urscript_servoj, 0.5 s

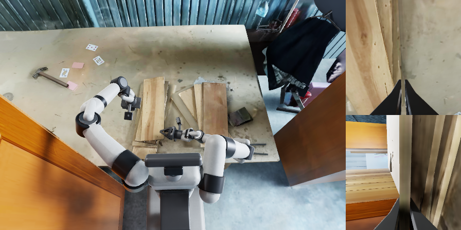R joints -20 44 -65 -100 106 15 -19, 338 67 67, 28 94 -21, -1 -22 -98, 10. L joints -89 44 -90 -78 -43 -61 -41, 420 229 224, 2 12 -99, 9 99 13, 4. Camera -184 -4 1292, 46 0 -89, -3 -100 -2
servoj([-0.3461, 0.7626, -1.1432, -1.7407, 1.8536, 0.2633, -0.3309]) # right
rq_move(227) # right
servoj([-1.5528, 0.7748, -1.5770, -1.3649, -0.7480, -1.0665, -0.7215]) # left
rq_move(243) # left

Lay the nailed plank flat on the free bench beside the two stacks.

servoj([-0.3904, 0.7982, -1.1773, -1.9040, 1.8705, 0.1833, -0.1790]) # right
rq_move(255) # right
servoj([-1.5528, 0.7748, -1.5809, -1.3649, -0.7440, -1.0665, -0.7248]) # left
